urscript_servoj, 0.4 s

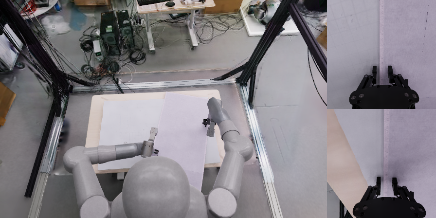R joints 76 28 -108 -30 -37 -65 34, 532 -362 16, -3 1 -100, 26 96 0, 23. L joints -71 26 104 -101 -135 18 65, 372 34 18, 25 -7 -96, -26 -96 0, 23. Camera -19 -15 1293, 48 -3 -88, -6 -100 0
servoj([1.3315, 0.4892, -1.8905, -0.5214, -0.6429, -1.1410, 0.5883]) # right
rq_move(171) # right
servoj([-1.2356, 0.4488, 1.8162, -1.7651, -2.3634, 0.3216, 1.1425]) # left
rq_move(171) # left

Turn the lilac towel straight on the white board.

rq_move(173) # right
servoj([-1.2298, 0.4451, 1.8201, -1.7566, -2.3574, 0.3205, 1.1372]) # left
rq_move(173) # left
